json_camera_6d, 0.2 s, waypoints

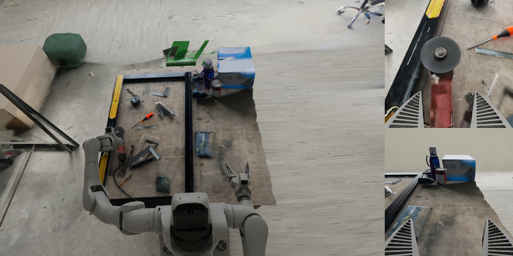R 263 216 1268, 0 -61 79, 100 -1 -2, 119. L -505 100 1465, -9 7 99, 97 -23 11, 85. Camera 1417, -2 -51 -86
{"right": {"position": [0.263, 0.216, 1.268], "rotation": [-0.021, -0.792, -0.610, 1.000, -0.014, -0.016], "gripper": 0.119}, "left": {"position": [-0.505, 0.100, 1.465], "rotation": [-0.231, -0.972, 0.042, 0.969, -0.225, 0.106], "gripper": 0.085}}

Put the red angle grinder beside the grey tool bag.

{"right": {"position": [0.263, 0.216, 1.268], "rotation": [-0.021, -0.792, -0.610, 1.000, -0.014, -0.016], "gripper": 0.119}, "left": {"position": [-0.525, 0.083, 1.462], "rotation": [-0.263, -0.963, 0.065, 0.959, -0.253, 0.130], "gripper": 0.080}}
